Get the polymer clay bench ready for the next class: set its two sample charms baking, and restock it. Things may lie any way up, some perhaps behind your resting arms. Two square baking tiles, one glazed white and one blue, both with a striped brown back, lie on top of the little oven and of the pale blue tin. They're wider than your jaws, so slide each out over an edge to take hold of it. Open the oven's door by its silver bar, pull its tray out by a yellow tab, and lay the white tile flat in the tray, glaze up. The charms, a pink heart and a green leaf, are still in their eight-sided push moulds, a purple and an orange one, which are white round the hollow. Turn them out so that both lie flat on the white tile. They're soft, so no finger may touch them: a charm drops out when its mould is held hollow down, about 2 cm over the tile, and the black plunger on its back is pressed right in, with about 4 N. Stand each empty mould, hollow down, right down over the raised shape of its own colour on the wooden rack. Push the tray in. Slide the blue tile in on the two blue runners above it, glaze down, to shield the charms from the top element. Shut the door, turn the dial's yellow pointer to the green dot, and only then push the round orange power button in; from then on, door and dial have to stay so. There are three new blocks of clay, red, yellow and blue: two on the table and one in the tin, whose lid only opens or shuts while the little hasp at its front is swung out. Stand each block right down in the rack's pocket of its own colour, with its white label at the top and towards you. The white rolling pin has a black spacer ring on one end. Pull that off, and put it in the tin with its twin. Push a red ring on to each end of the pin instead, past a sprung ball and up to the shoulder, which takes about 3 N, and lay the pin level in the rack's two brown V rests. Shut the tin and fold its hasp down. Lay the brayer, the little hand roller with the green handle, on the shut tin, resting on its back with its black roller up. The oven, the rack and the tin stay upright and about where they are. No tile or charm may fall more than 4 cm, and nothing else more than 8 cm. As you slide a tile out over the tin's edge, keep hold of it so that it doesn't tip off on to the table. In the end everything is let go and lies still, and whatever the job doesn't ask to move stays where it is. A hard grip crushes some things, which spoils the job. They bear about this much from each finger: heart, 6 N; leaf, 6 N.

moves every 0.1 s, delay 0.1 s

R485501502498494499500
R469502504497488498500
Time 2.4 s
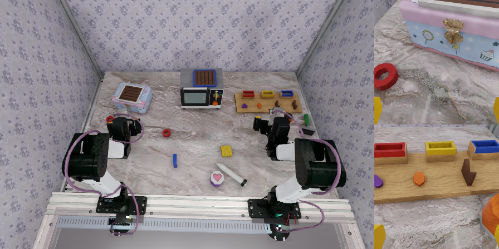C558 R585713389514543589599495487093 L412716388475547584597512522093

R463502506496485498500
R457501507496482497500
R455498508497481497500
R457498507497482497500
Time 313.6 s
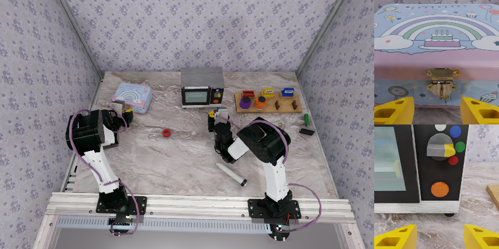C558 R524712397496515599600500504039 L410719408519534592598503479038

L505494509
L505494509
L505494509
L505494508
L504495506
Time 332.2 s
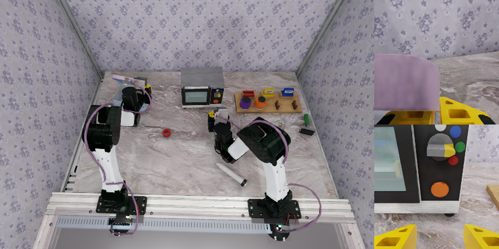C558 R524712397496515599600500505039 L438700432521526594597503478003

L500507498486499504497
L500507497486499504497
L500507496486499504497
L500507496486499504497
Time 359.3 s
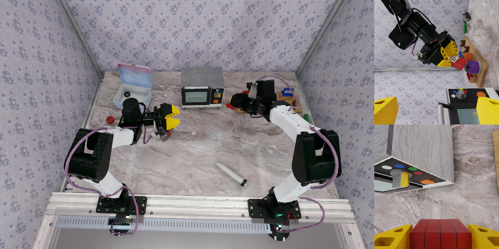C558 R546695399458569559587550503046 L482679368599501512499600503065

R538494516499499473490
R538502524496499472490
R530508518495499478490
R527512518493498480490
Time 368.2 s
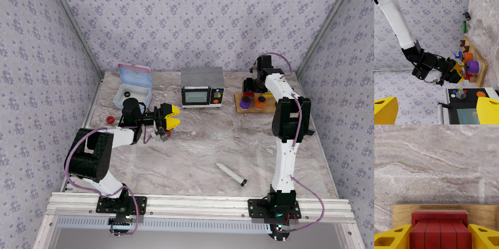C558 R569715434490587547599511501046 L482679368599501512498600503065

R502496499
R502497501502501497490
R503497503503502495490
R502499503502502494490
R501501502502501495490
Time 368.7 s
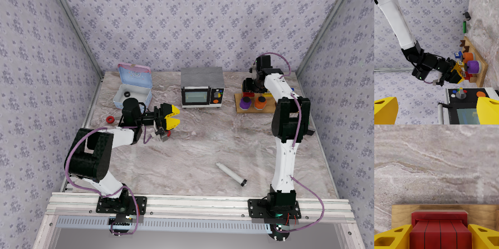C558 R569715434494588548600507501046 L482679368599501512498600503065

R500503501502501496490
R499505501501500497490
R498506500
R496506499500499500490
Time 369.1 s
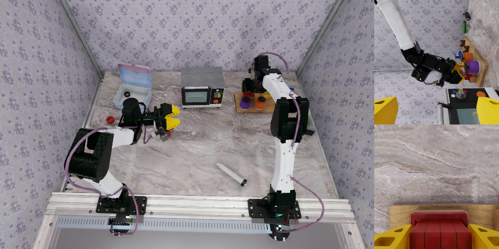C558 R569715434496588548600504500046 L482679368599501512498600503065

R496506499500499501514
R496506499500499501505
R496505499500499501517
R493505501501498503511
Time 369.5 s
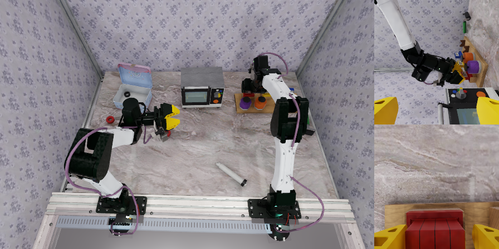C558 R570715434499588547600501499061 L482679368599501512498600503065

R493493496502498503508
R491482491504497504500
R491463485507497505500
R490442484511497505500
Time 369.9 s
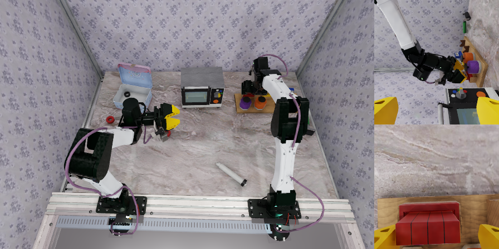C558 R571716430500590544600501498065 L482679368599501512498600503065

R490446492512497505500
R490463498510497505500
R489488500505497504500
R490503500501497504500
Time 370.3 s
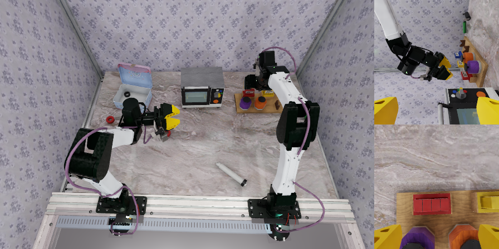C558 R571701427500585552600501498065 L482679368599501512498600503065

R490503502502497504500
R489501503502497504500
R490500503502497504500
R491496505503497504500
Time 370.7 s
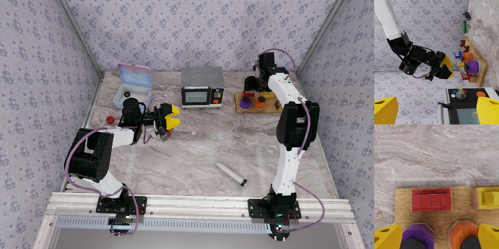C558 R570703427499586552600502499065 L482679368599501512498600503065

R493496505503498503500
R495497504503498502500
R497498502
R499498501
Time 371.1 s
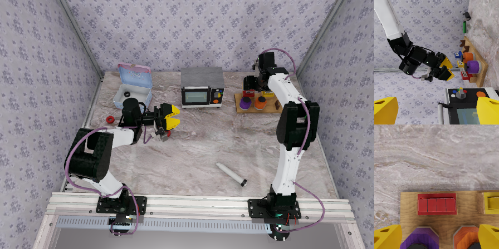C558 R569703428496585553600504500065 L482679368599501512498600503065

R500497500
R500496500
R500497500
R500497499
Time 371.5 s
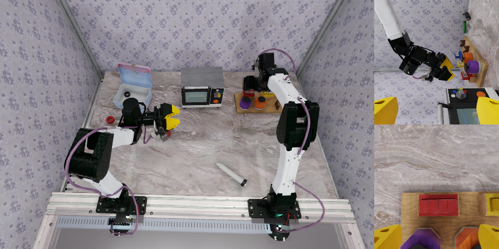C558 R569702428496584554600505500065 L482679368599501512498600503065

R501497499
R501497499
R501497500
hold
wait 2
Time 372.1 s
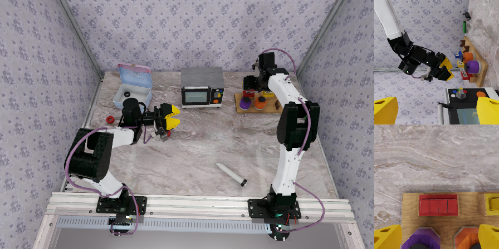C558 R569702428496584554600505501065 L482679368599501512498600503065

R495501486499495499500
R489503472499491498500
R485504461499487498500
R485499474501488499500
R483500477501488499500
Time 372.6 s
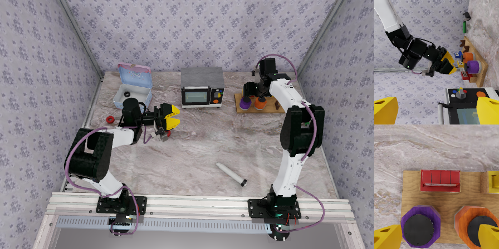C558 R567703417493586551600503507065 L482679368599501512498600503065

R484504474500489498500
R484510462497489498500
R485508469497490498500
R485505471498490499500
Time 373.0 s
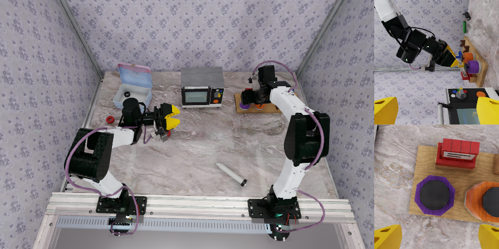C558 R563704406490587549599502517065 L482679368599501512498600503065

R485506468498489498500
R484510459496488498500
R485508469497489498500
R485507469497489499500
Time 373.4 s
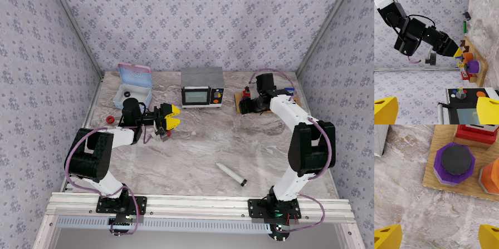C558 R560705396488588546597500525065 L482679368599501512498600503065

R485509466497488498500
R484512457495487498500
R486509467496489498500
R487509466496489498495
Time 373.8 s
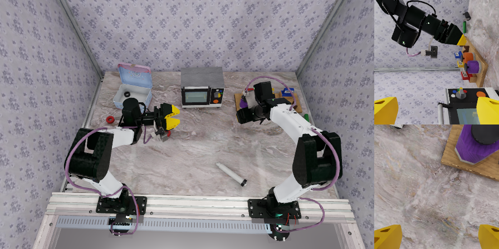C558 R556706385484588544594499535065 L482679368599501512498600503065

R488512461494488497495
R487515453493487497500
R489512461493489497500
R490513459492490497500
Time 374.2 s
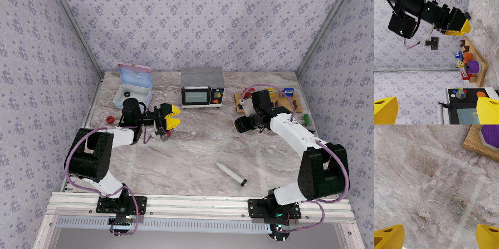C558 R552707375482589542590497544061 L482679368599501512498600503065

R491515455491491496500
R491518448490490495500
R495515457491493495500
R496515459491493495500
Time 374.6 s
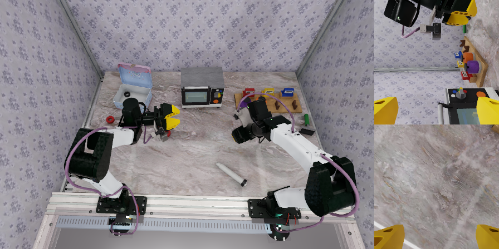C558 R547708362478590538584498554061 L482679368599501512498600503065

R496515456491493495500
R494517448490492494500
R498514459491495494500
R498514461491495494500
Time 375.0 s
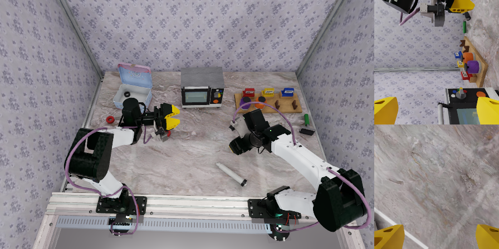C558 R543709351475591533578499562061 L482679368599501512498600503065

R498515459492495494500
R495516452492492494500
R499513461492495494500
R501512468493496494495
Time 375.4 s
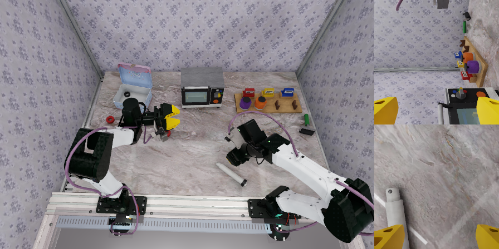C558 R538711340472592529571499570061 L482679368599501512498600503065

R503513472493497493495
R503513471493496493500
R504512474494497493500
R505511478494498494500
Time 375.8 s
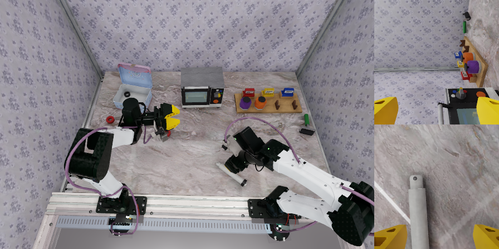C558 R535711334471592526567500575056 L482679368599501512498600503065

R506511481495499493500
R507511484495500493500
R507511484495500493500
R508511485495500493500
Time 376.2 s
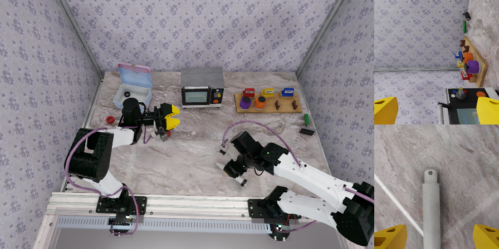C558 R534712330470592524564501577056 L482679368599501512498600503065

R508510485495499493500
R508510487495500493500
R510510490496501493500
R510510492496502493500
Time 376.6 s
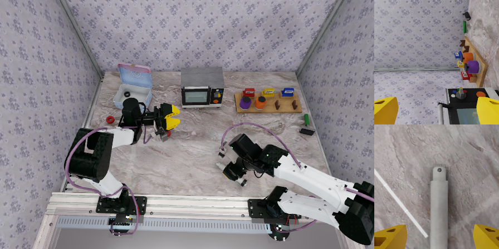C558 R533712328470593522562501578056 L482679368599501512498600503065

R511510493496502493500
R511510493496502493500
R511509493496501493500
R509509494496501494500
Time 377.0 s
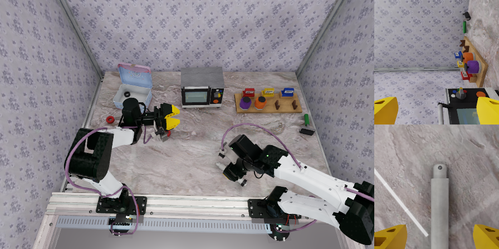C558 R534713327472594522563501578056 L482679368599501512498600503065

R506506496497501496500
R504505498498500497500
R502504499
R501502499
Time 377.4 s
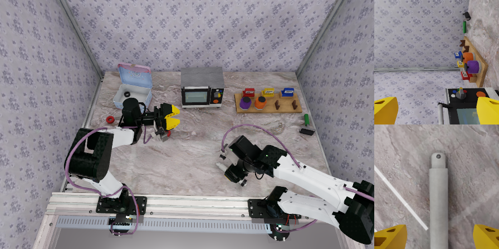C558 R536714326475595520564501577056 L482679368599501512498600503065

hold
hold
hold
R499508501496500495500
R498517502492500490500
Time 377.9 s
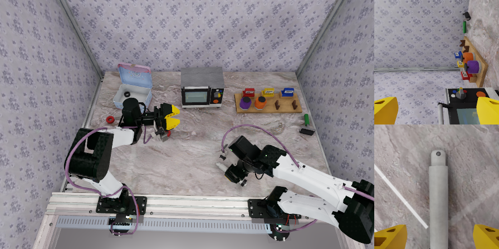C558 R536716326478596517564501577056 L482679368599501512498600503065

R498523502489500487500
R496519503491500489500
R493507506496500495500
R491502508498500498500
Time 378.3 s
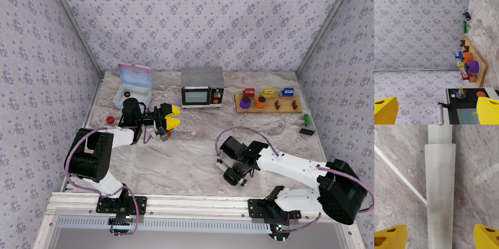C558 R538725324493600504564502577056 L482679368599501512498600503065

R491502508498500498500
R491503508498500497500
R491503508498500498500
R491499508
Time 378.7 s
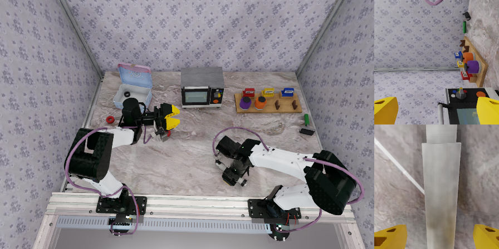C558 R538728324499600498564502577056 L482679368599501512498600503065

R491499508500500500500
R491500508500500500500
R491502508499500499500
R492501507
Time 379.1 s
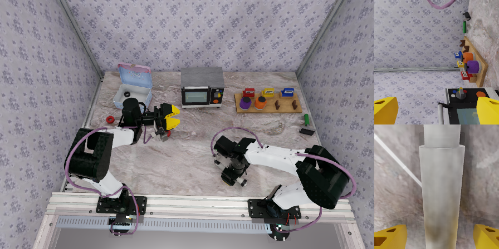C558 R538731324503600495564502577056 L482679368599501512498600503065

R491498508
R491495508
R491495509502500502500
R491495508502500502500
R491495508502500502500
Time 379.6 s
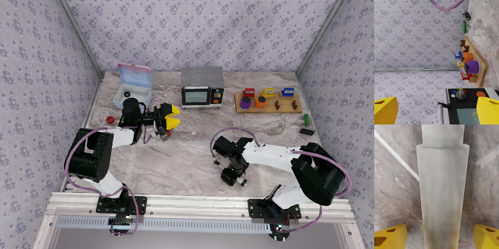C558 R538731325503600495564502577056 L482679368599501512498600503065

R493496506
R496498504
R498500502
hold
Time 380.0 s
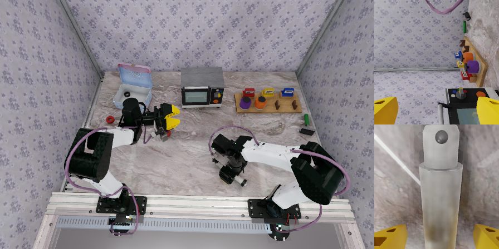C558 R536730326502600496564502577056 L482679368599501512498600503065

hold
hold
R500500500500500501478 L508500497500492499500
R500500500500500500478 L515501495500484498500
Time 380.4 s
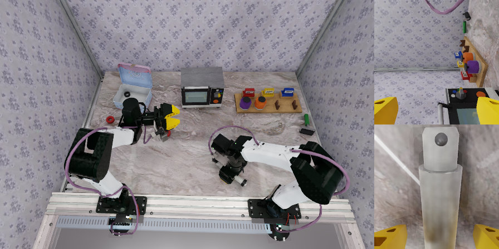C558 R536730326502600496564502577045 L482680369599501514498600503065

R500500500500500500467 L520501492501477497500
R500499500500500500477 L522493491505474495500
R500500500500500501488 L518486497508471494496
R500500500500500501489 L515484501508469493500
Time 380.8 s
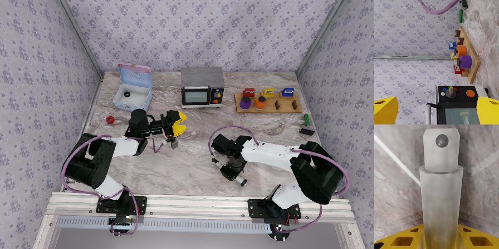C558 R536730326502600496564502577024 L492685363594503535497600499063

R499490500504500506489 L513483503508467493500
R499480501508500510490 L510481504508465492500
R498469500512502517490 L502480505508473492500
R499466498514503519490 L493479507507481493500
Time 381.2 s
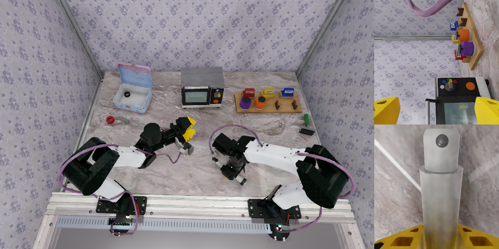C558 R535724327493600504564501577024 L500686360585503553497600500062

R498469500511506519490 L488479508506488493500
R496473503507508517490 L490480504506493493500
R493479511501514514490 L493480500506496493500
R490482518497518513490 L494480498506498493500
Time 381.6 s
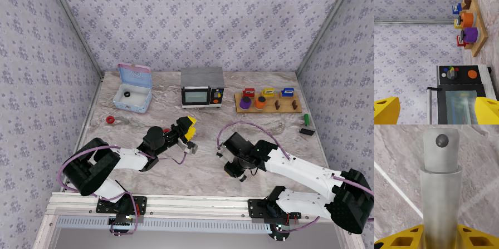C558 R534715329478596517568502573024 L498685363579502561497600501062

R485480526495522513490 L495481497506498494500
R480477530494523514490 L496482497505499494500
R480478531493524513490 L498484498505499495500
R480479530492524513490 L499489498503500497500
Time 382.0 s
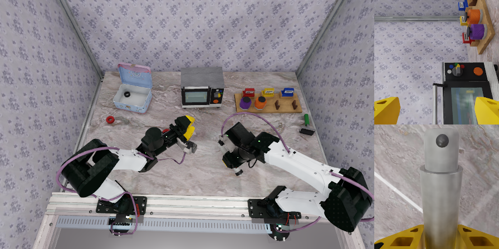C558 R531709339474595518584513553024 L497681363578496562502600505062

R481479530492525513490 L500495499
R481480530491525513490
R482480529491525512490
R483480529491525512490 L501502499
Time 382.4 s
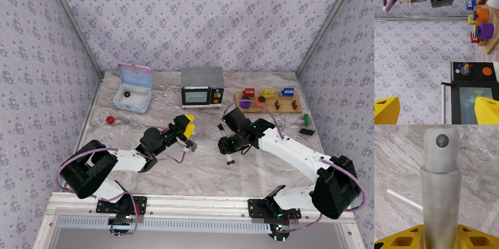C558 R526704349470593520592523533024 L497680362578494562503600506062

R484481528491525512490 L501503499
R485481528490525511490 L501502500
R485482528490526511490 L500502500
R485481528490526511490 L500502500
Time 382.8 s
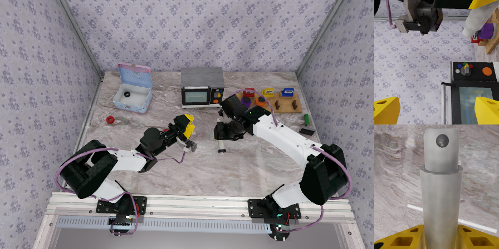C558 R521698361466591522594533506024 L497680363578494562503600506062

R486482528490526511490 L501502500
R486482529490526511490 L501502499
R487482529491526511490 L501502500
R487483529491526511490 L500502500
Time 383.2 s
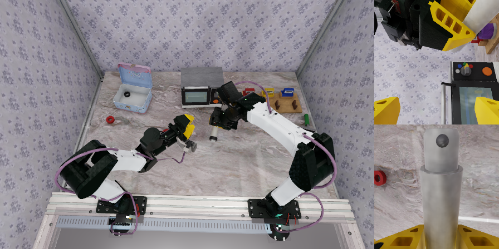C558 R517693371464590526589541480024 L497680362578494562503600506062

R488483528491525510490 L500502500
R490485526491523510490 L501502500
R493489519492519508490 L501502500
R495491514494515507490 L500502500
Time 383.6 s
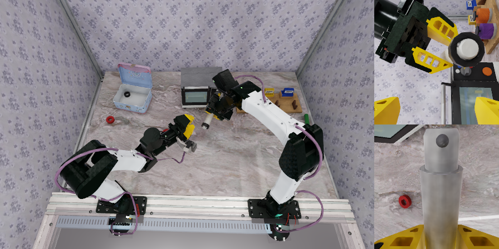C558 R513688380463588529579546461024 L497680362578494562503600506062

R495493511495511506490 L500502500
R494493511497508505490
R495494511498506504490
R496494510498505504490
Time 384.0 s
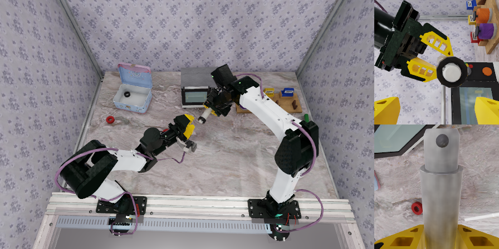C558 R512686383463588531575548455024 L497680363578494562503600506062

R497494509498504504490
R497494509498504504490
R497495509499504504490
R497496507499503503490
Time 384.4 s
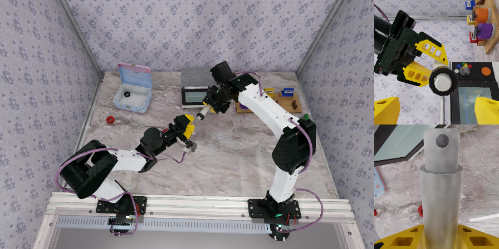C558 R511685386462587532573549452024 L497680363578495562502600506062

R498498504498502503490
R498498503499501502490
R499498502
R499498502
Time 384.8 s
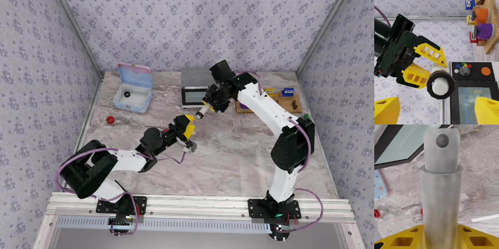C558 R510685386462587532572549451024 L497680363578495562502600506062

R499498502
R499499502
hold
hold
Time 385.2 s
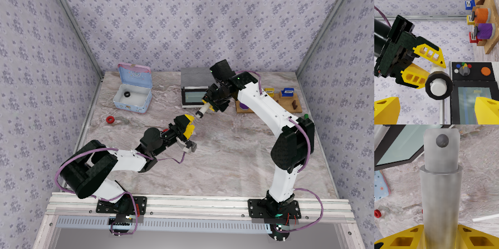C558 R510685387461587532571550450024 L497680363578495562502600506062

hold
hold
hold
hold
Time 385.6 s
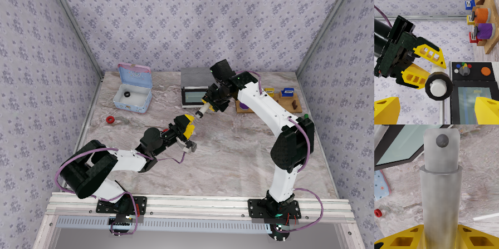C558 R510685387461587531571550450024 L497682363578496562501600504062

hold
L506503509
L510505515499500501500
L512505517
L513496519
L512492519
L511492518502499498500
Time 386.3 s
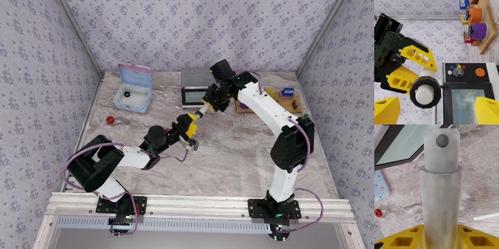C558 R510685387461587531571550450024 L500683366578498562500600503062

L509493517
L507495514
L507494514
L507494514
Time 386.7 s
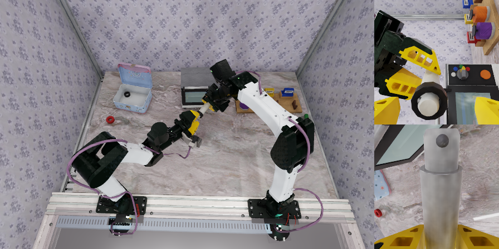C558 R510685387461587531571550450024 L502682369578496562501600504062

L507494515502499499500
L506496515
L505498513
L504498510
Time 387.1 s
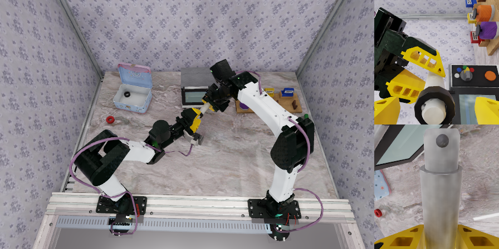C558 R510685387461587531571550450024 L503681371578496563502600505062

L503497508
L503498508
L503498508
L503498508
L502499507
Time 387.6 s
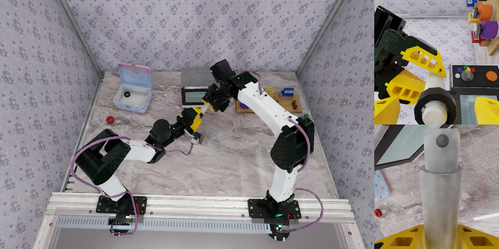C558 R510685387461587531571550450024 L504681372578495563502600505062

L500499504
hold
hold
L501499500500500499478
